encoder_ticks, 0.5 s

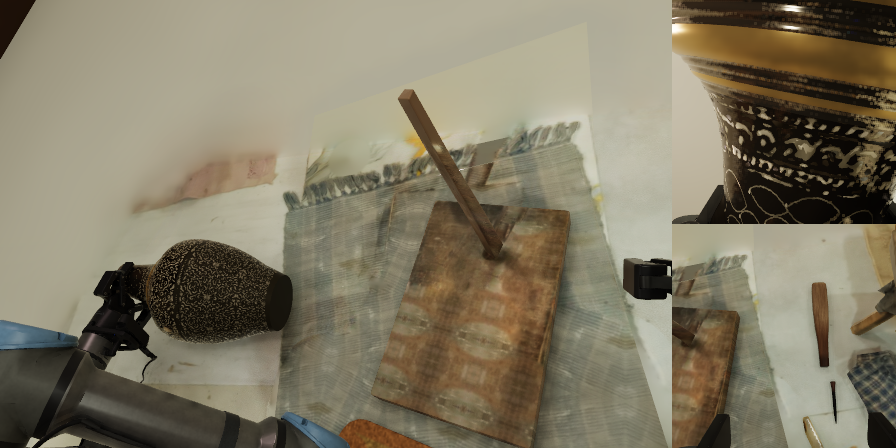R joints -74 -55 -111 -78 84 15, 378 -279 447, 47 0 -88, 0 -100 -1, 88. L joints -6 -132 -114 7 20 147, 447 746 125, 95 4 -31, -30 -3 -95, 87. Camera 153 -188 982, 40 45 -80, 21 -90 -39
1209,1421,786,1164,3003,2216,88,1977,543,749,2132,2275,3716,87

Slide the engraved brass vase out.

1209,1421,786,1164,3003,2216,88,1953,553,805,1882,2233,3916,48
